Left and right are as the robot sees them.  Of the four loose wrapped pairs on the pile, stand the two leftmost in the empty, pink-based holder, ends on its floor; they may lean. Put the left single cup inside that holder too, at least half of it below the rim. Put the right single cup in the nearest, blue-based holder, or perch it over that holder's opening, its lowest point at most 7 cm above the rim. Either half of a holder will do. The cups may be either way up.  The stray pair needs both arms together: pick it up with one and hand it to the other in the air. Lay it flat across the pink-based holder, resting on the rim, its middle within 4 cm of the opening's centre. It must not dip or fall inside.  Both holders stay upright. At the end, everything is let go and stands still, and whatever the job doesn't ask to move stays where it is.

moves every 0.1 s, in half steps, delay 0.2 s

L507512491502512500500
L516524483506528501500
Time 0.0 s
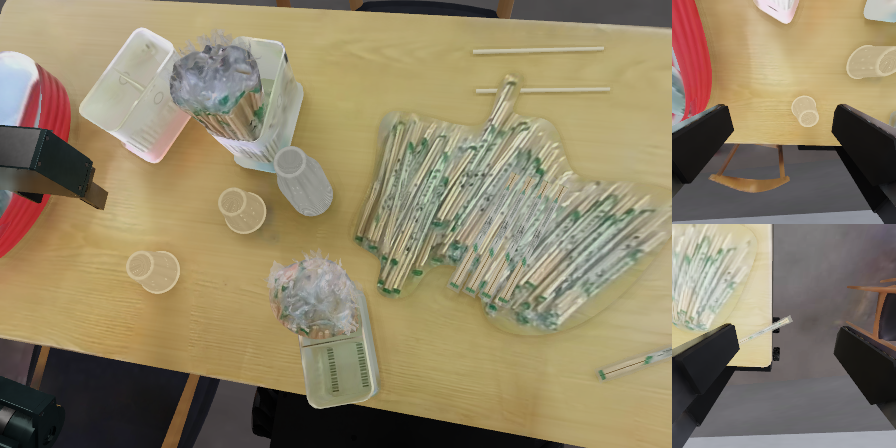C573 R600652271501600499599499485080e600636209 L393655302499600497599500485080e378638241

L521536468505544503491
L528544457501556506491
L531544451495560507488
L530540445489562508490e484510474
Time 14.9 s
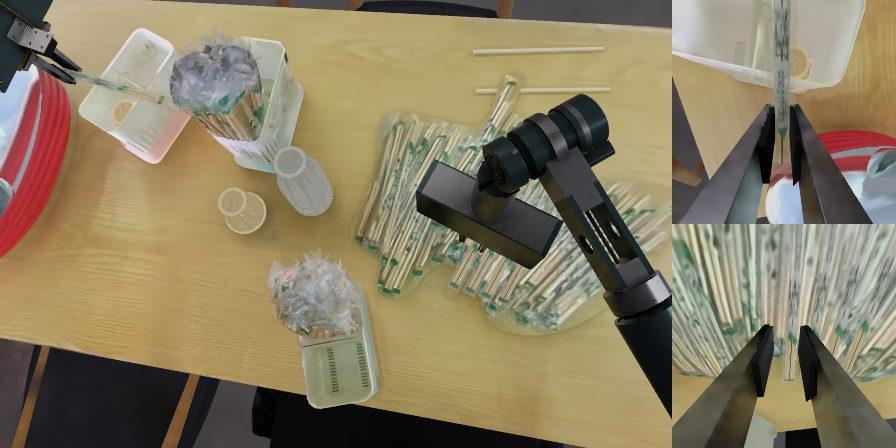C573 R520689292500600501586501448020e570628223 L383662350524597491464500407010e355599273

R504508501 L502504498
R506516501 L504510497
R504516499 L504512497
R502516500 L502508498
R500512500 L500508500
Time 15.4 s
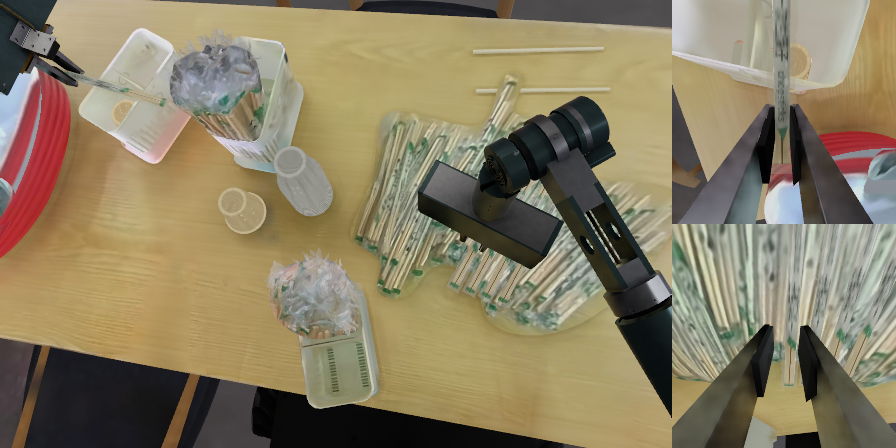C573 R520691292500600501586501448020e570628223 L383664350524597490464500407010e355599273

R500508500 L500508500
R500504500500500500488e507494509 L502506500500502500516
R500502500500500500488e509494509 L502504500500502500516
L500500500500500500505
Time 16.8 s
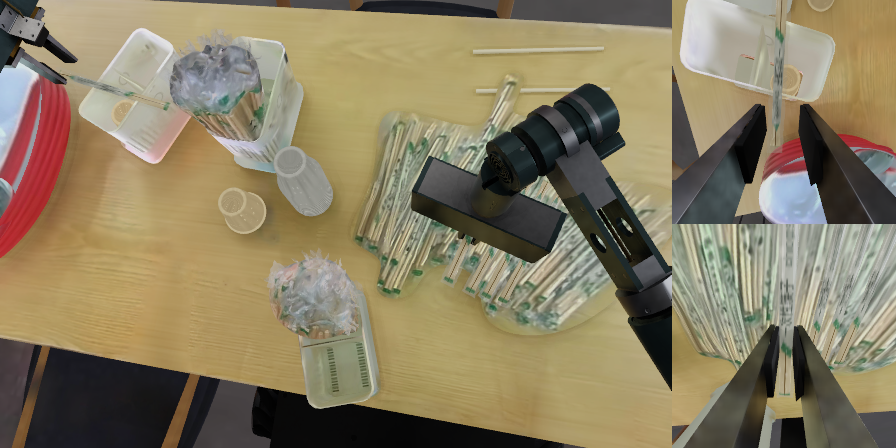C573 R516678293494600507592508461010e573627225 L389651346527595484475491404025e358596275

R457428507524460512500 L605428457471468498508
R455430507528458510500 L607428457471468498500
R454434505530460509500 L607428457472468500500
R454434503530462507500 L607428457468468503500
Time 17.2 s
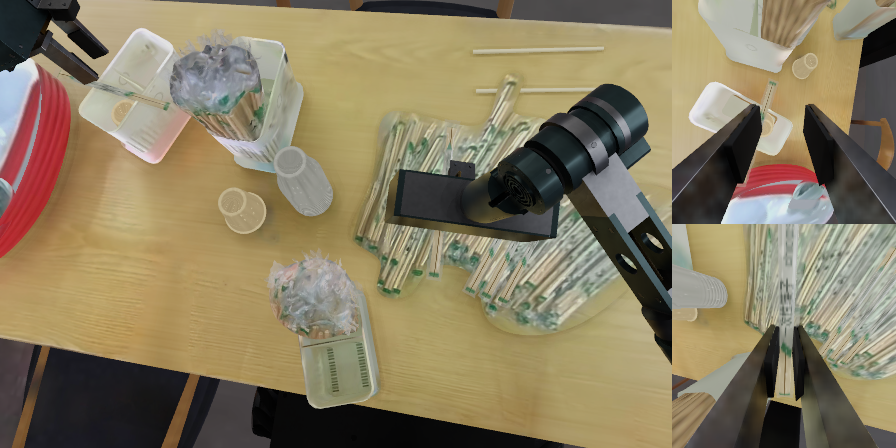C573 R505662294480596522598521495010e577626225 L412636336534590471501469405033e369595278

R454436505531462505500 L609428457468468501500
R452436504533462503500 L609428457470470503500e582488507
R454436501533464501500 L606432455468472505500e586486505
R452438502534466499500 L610430454466472505500
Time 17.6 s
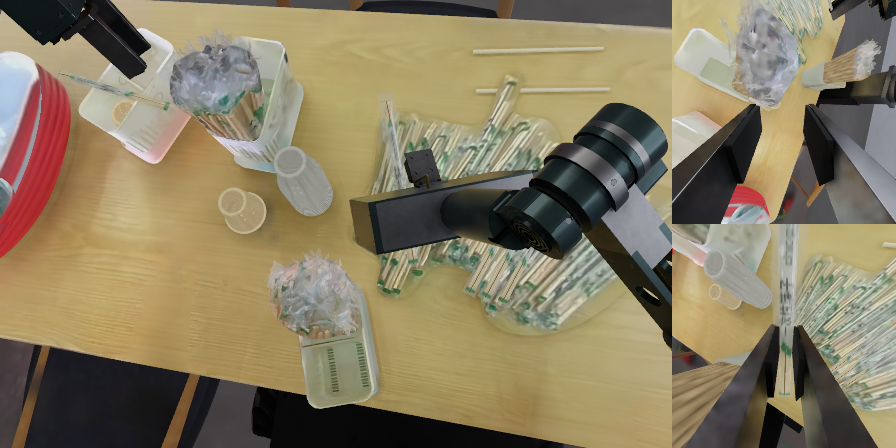C573 R494648295467587536593523530010e581625227 L435620327540582459525447419033e383592281

R452440502538466496500 L606430455467472507500
R454444501536470496500e497492507 L591448459472480504500
R460448500532474497500e495494507 L575466464478486503500
R472464500522482497500 L550494470488492504500
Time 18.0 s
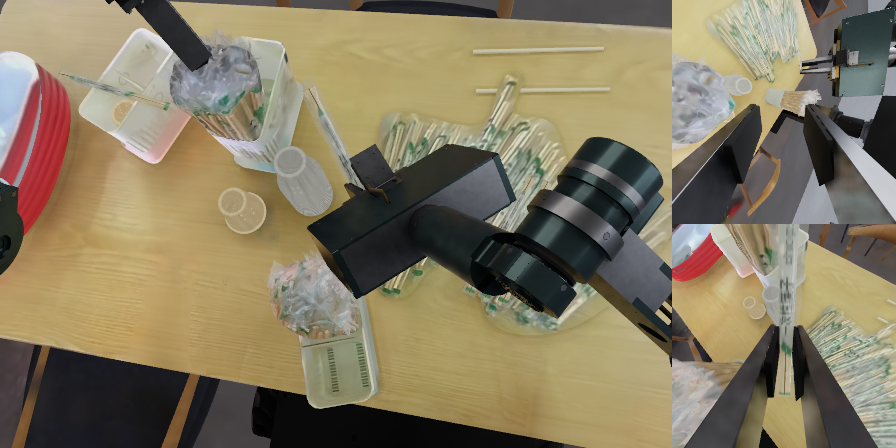C573 R484635296458576549582509557010e582622229 L457606317546573449542432440033e398590281

R480476501514488498500 L532516473496498501500
R490488500508494499500 L516512483e491518495
L503504495e484502502
hold
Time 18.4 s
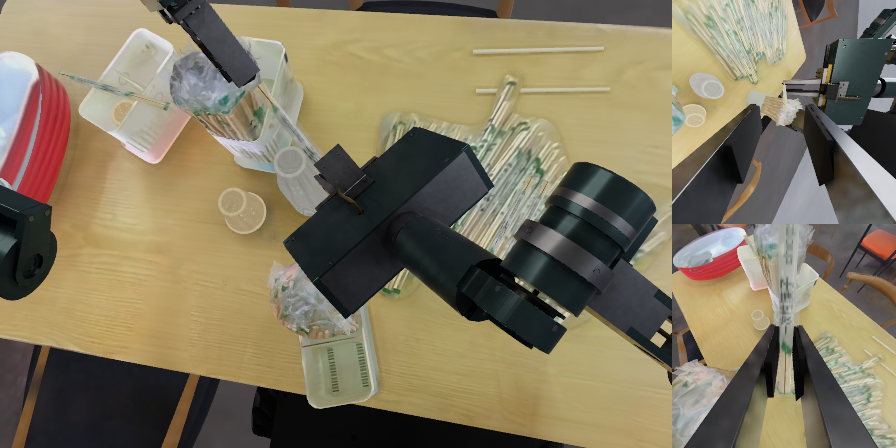C573 R479629296454571554576500565010e582621230 L465607311547570445545428447033e404591279

hold
hold
L511504490502500502500
L519510481505500503500
L521522476502500502490
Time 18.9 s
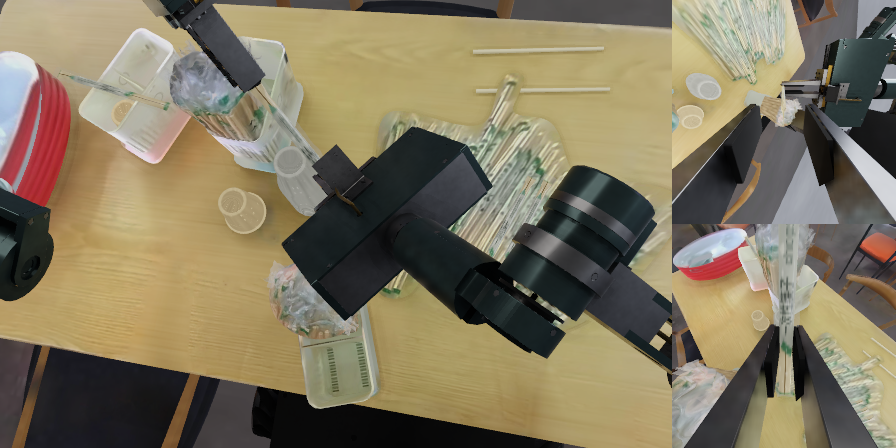C573 R479629296454571554576500565010e582621231 L465607311546571447546429447033e403593279

L520530475500500500490e490530489
L517528479500500500492e483524495
L512526484500500502494
L507514491498500500486
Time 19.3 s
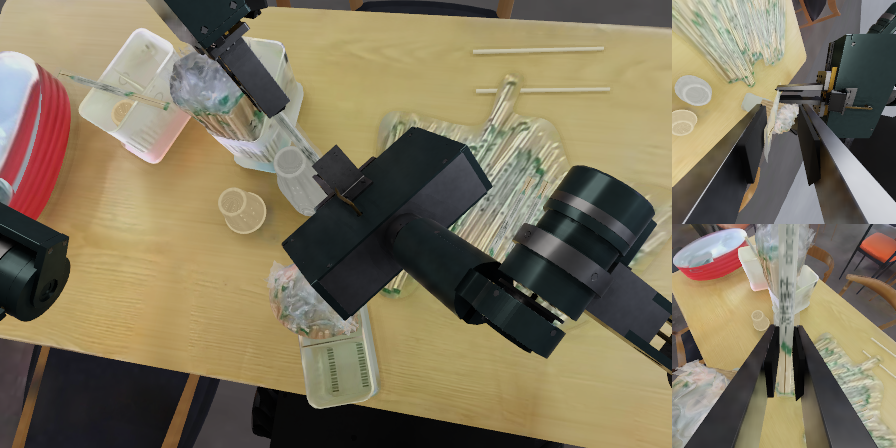C573 R479629296454571554576500565010e582621231 L470612306546572448547430445019e403598277

L502504498498500500487
Le485496506
Le485496504
hold
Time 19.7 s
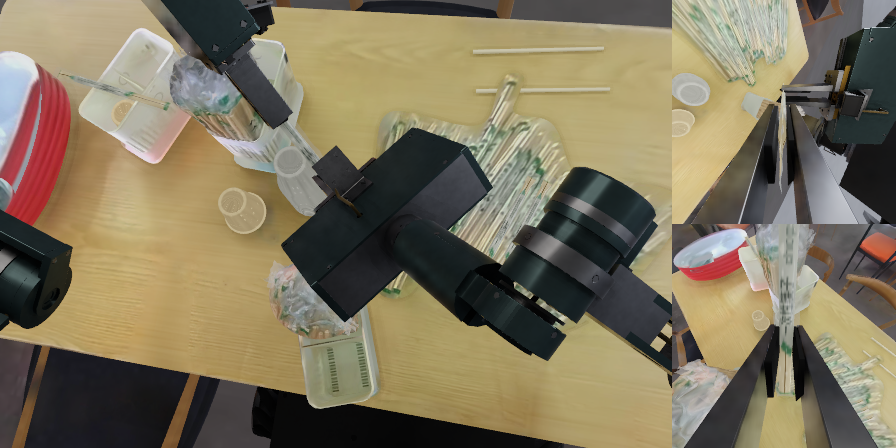C573 R479629296454571554576500565010e582621231 L470614305546572447547430446005e401600276

L500500500500500500506
hold
R500500500500500500517
R502500500500500500517
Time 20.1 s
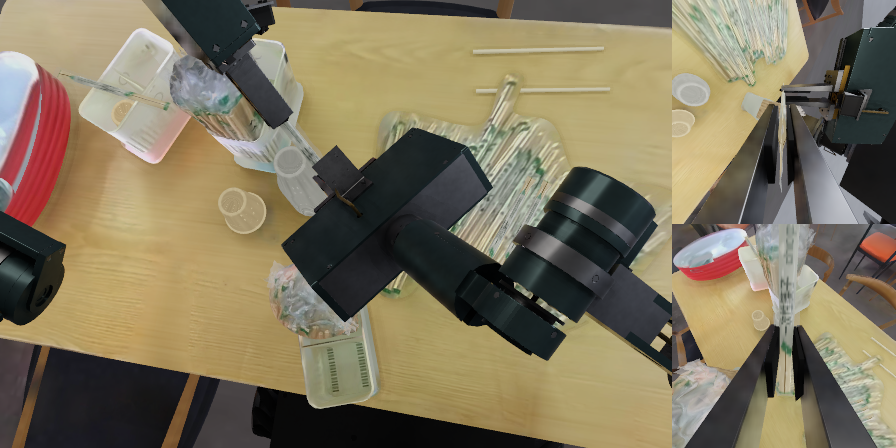C573 R479629296454571554576500565010e582621231 L470614305546572447547430446005e400599277

R510484488500500500505 L484500502508506499500
R519470479 L467500507514510498500
R527476478496504501500 L445498513520518499500e455490511
R531486479490508502500 L430498517526524500500e445488513
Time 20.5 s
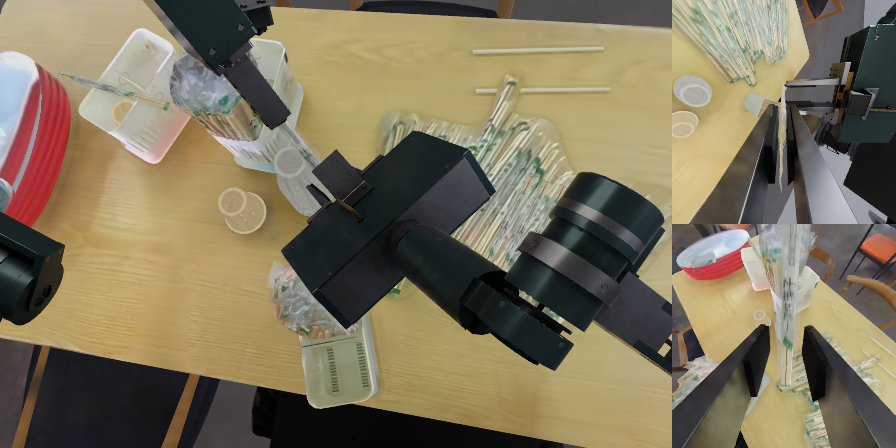C573 R481625293453571553575500566026e583621231 L468614305544574449544433441005e397599278

R537518488480516503500 L413500524530528499500
R542546497472524504500 L404498523532534499500
R550566498464534502493 L401498526533536503500
R555578499460540500493 L403500527531536503500
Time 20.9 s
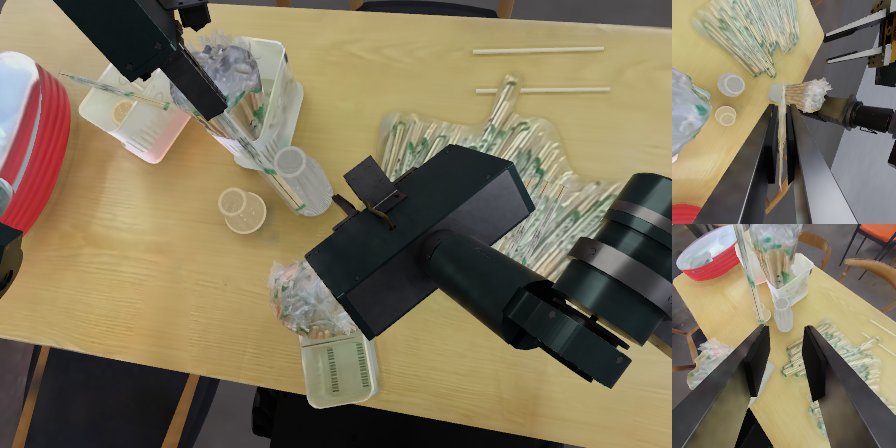C573 R489628290458577548582510556026e584622229 L450613310535584458527448419005e386597279

R555582499460542500500 L410500532531536503500
R557584501462542500500 L413502538531536503500
R555582501463544498500 L424504546533536503500
R557584501465546493500 L431506553535534503500e457494495
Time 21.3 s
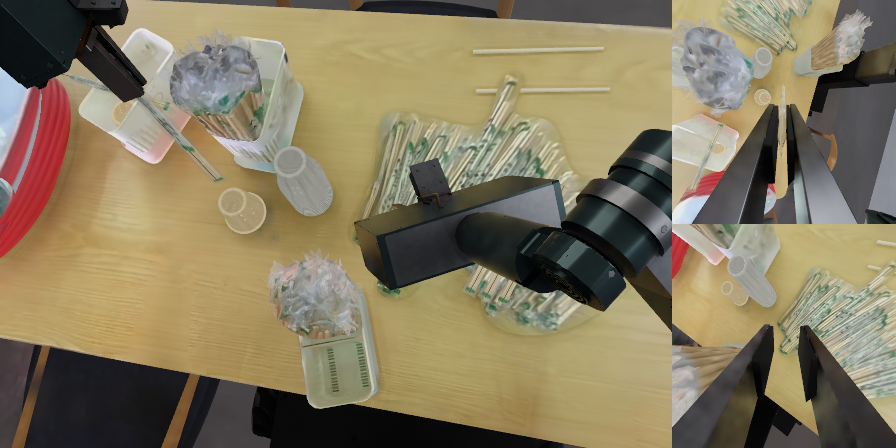C573 R502647290471590534595522522020e582626226 L429614317523593472501470404005e374594280

R555584499466546491500 L440508558535532503500e458498492
R555584499468548491500 L449512561535532501500
R555584499472548488500 L449512563535532501500
R557586499472550486500 L451510564535532503500
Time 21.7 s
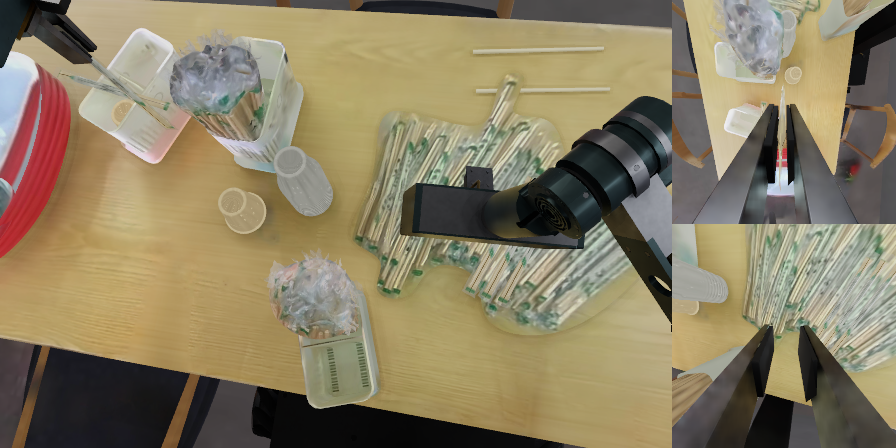C573 R515666291487598517597516480020e579628223 L417615330518598494475498403005e363593278

R544580499478540487500 L455510560533530505500
R532574499484530488500 L458510555531528505500
R518554499491516493500 L468520541523520504500
R504532499 L476530528515514504500
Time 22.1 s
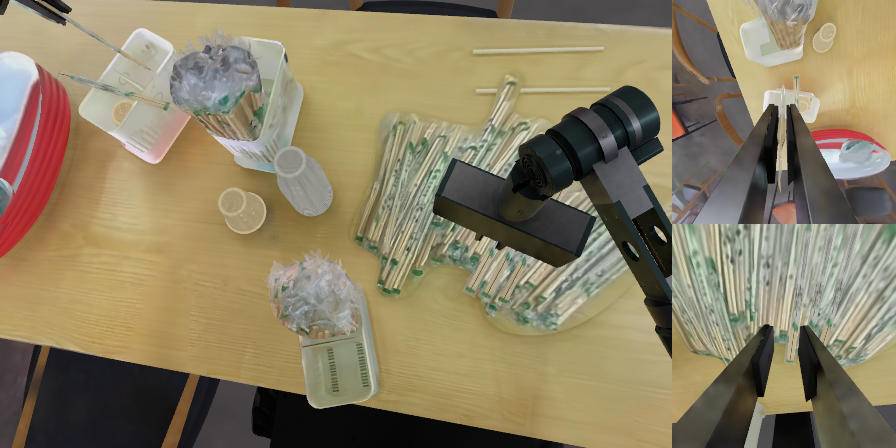C573 R526683291500600502586501449020e576629222 L407617344517597516453522415005e354593275

R500524498 L486532514509508503500
R500518498 L494532503
R500508500 L498518500
L500504500
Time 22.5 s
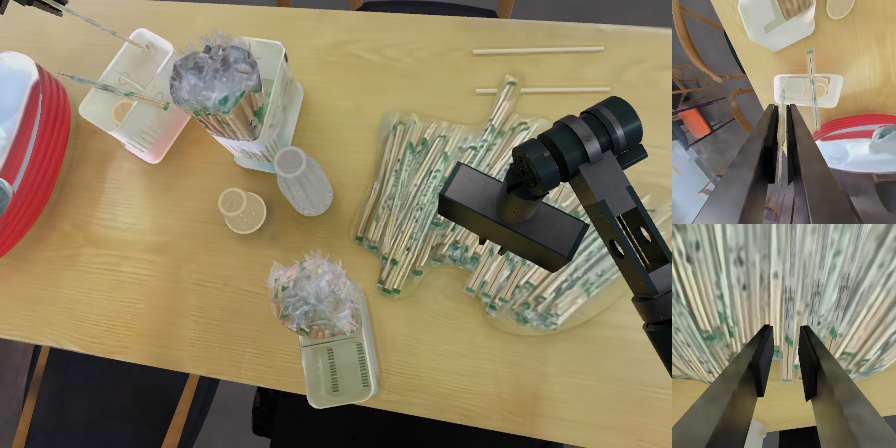C573 R526689291500600500585500448020e575629222 L404624348516596522447527419005e350595272

hold
hold
R500506498 L500518500
R498510498 L500538500
R498510500 L500562498
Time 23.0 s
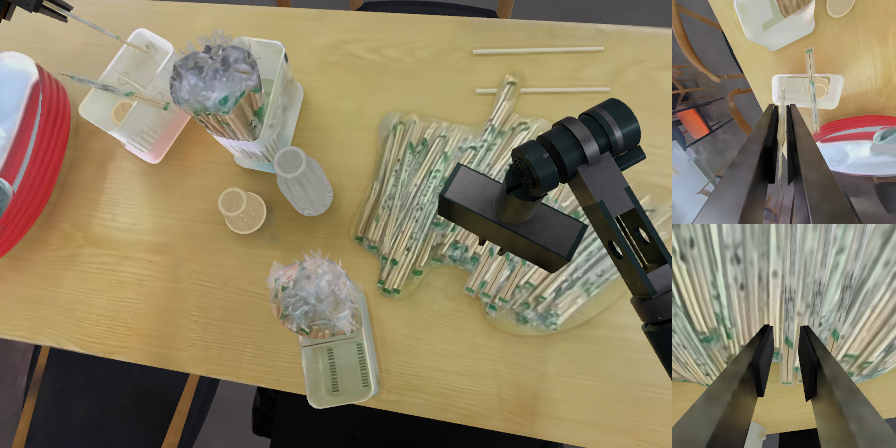C573 R526690291500600501585500448020e574630222 L404625348516596523448528420005e349598271

R498508500 L500576498
R500508500 L499582496
R500508500 L497584496
R500506498 L497570496
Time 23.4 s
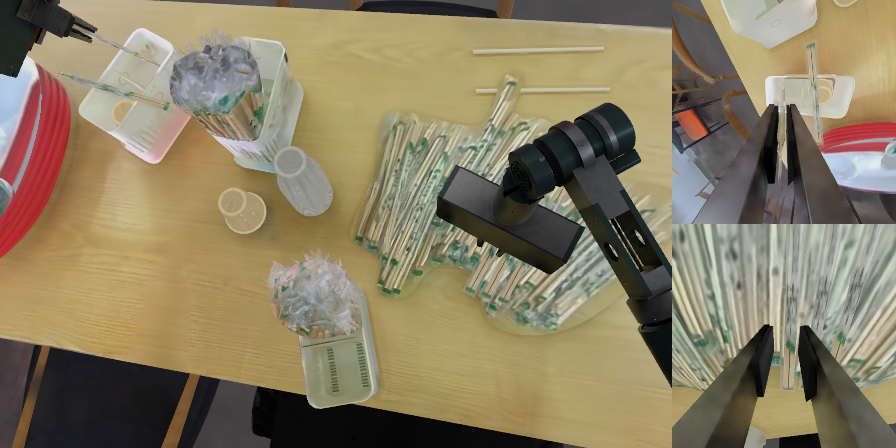C573 R526692291500600500585500448020e574630221 L405640348516596523447528420005e348603267

R500504498 L499554496
R500504500 L500536498
L500526498
R500502500500500500488 L500514500500502500521
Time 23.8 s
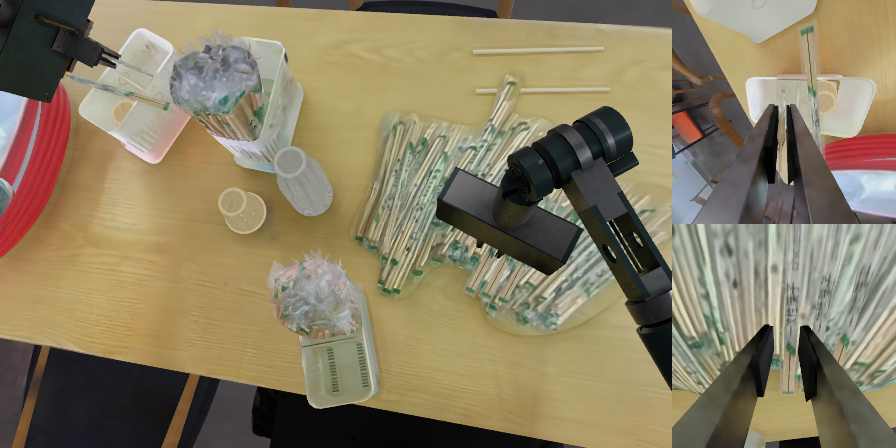C573 R526693291500600500585500448020e574630221 L404652348516596523448528420005e348608264

R500502500500500500488 L500506500500502500521
L500502500500500500505
hold
hold
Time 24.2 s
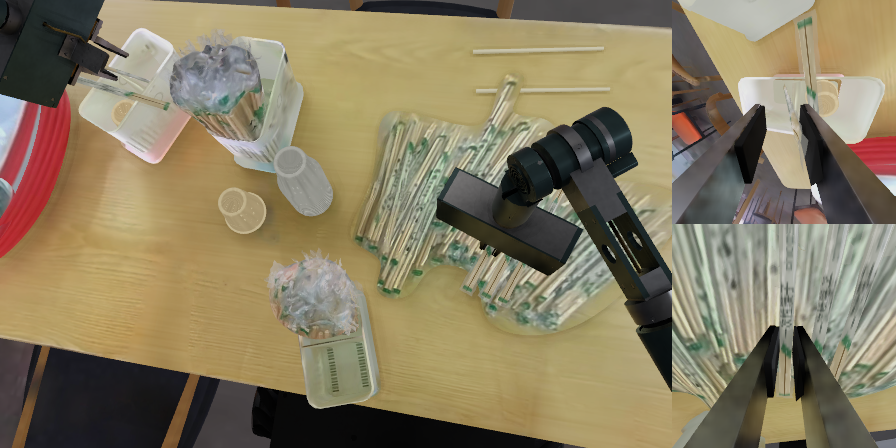C573 R526693291500600500585500448010e574630221 L404653348516596523447528420026e347609263

hold
R500486500 L497480494
R500470500 L494458491
R492454501503494504500 L494442487
R484440502507488505500 L494430485500498498500
R471436507513476508500 L517436479489486494500
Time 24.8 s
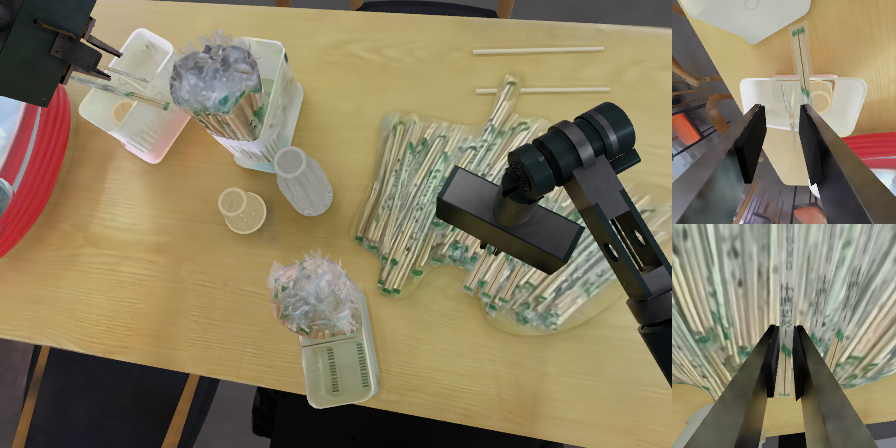C573 R524687290499600501587501450010e575630222 L403647346516596522447527420026e348607265

R457436509518466513500 L541444475478476487500
R455436507520462513500 L560448472471468484500
R455436507522462511500 L572450468465460483500
R453438507524464510500 L578448467463460486508
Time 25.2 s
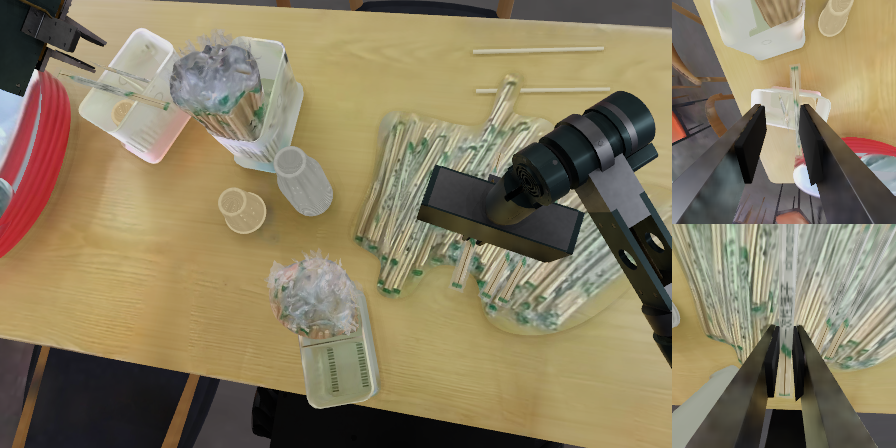C573 R516673292489599512595514473010e577629222 L410634340520597510464517408026e353602270

R453438507526464508500 L578448467462462488508
R454440505525464506500 L578450467462462488500
R452440506525464506500 L578454467460462492500
R452440506527466506500 L576452468459464494500e580478522
